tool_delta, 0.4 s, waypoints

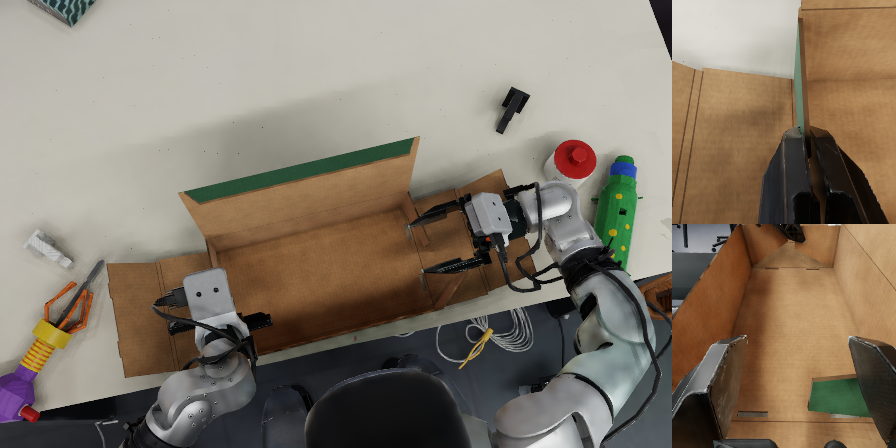R 114 850 213, -94 22 -25, -25 0 97, 57. L -155 874 160, -19 67 72, 97 0 25, 2. Camera 933, 0 96 27, 100 0 0

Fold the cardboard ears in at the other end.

R521502501501499501499 L500500500500500500498
